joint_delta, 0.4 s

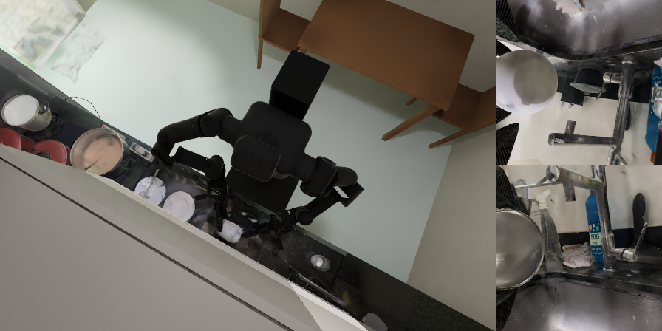R joints 130 -130 -67 -133 -160 -57 32, 377 -22 132, 80 55 -23, -26 -2 -97, 85. L joints 29 36 -12 -121 120 20 2, 347 51 141, 67 -72 -17, 26 1 97, 94. Camera 280 71 1357, -22 -12 -97, -47 88 0

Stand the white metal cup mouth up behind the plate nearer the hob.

R480598487513524598471459 L609558587460512511458501
